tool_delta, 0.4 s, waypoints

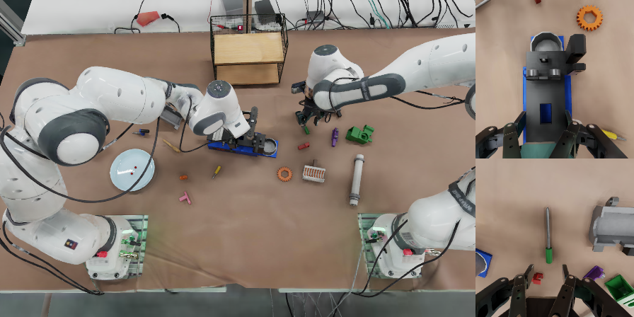R 285 996 497, 8 97 -25, 94 0 33, 50. L -20 994 440, 14 99 0, -17 2 -98, 64. Camera 1055, -2 94 33, 100 2 0

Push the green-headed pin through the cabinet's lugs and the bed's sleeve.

R501500503500498500499 L499501506500500500460
